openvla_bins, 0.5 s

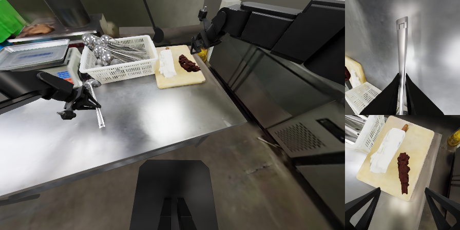R 140 -343 503, -32 1 95, 82 -50 28, 99. L -355 -39 456, 42 37 83, -85 47 22, 13. Base. Camera 437, 1 -50 -86

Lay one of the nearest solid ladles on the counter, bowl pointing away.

128 128 128 128 128 128 255 119 127 143 128 128 132 0 128 128 128
